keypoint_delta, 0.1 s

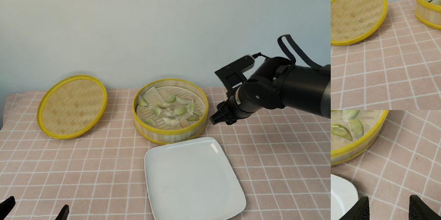R 158 391 363, 1 86 52, 89 -25 39, 33. L -254 399 132, 4 36 93, 99 13 -10, 99. Camera 547, -2 72 69, 100 3 0

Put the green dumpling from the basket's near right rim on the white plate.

R436532555526516473519508482
